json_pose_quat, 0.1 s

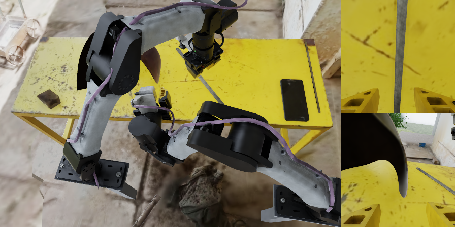R 263 165 63, 99 14 -5, 15 -98 15, 45. L 357 24 69, 5 -1 -100, 70 -72 4, 36. Camera -109 -9 704, 42 15 -89, 17 -98 -9
{"right": {"position": [0.263, 0.165, 0.063], "rotation": [0.004, 0.716, 0.108, 0.690], "gripper": 0.045}, "left": {"position": [0.357, 0.024, 0.069], "rotation": [0.013, 0.926, 0.376, 0.021], "gripper": 0.036}}

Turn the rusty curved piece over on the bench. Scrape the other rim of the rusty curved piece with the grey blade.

{"right": {"position": [0.265, 0.166, 0.073], "rotation": [-0.010, 0.702, 0.081, 0.708]}, "left": {"position": [0.353, 0.017, 0.055], "rotation": [0.002, 0.934, 0.356, 0.006]}}
